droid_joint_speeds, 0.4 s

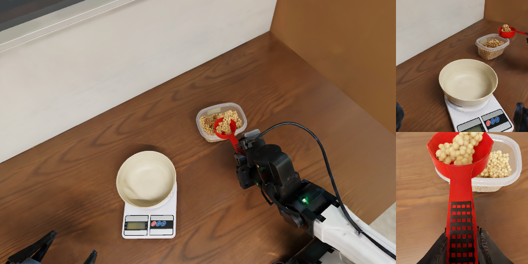R joints 3 57 30 -12 9 9, 312 -259 156, 77 -13 -63, -16 -99 1, 19. L joints 14 67 43 -12 66 33, 311 173 262, 55 -80 -24, -82 -57 0, 88. Camera 146 -7 792, 40 -27 -88, -55 -84 0

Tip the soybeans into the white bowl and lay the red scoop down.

[0.58, 0.11, 0.10, -0.04, 0.26, 0.20, 1.00, 0.00, 0.00, 0.00, 0.00, 0.00, 0.00, 0.02]
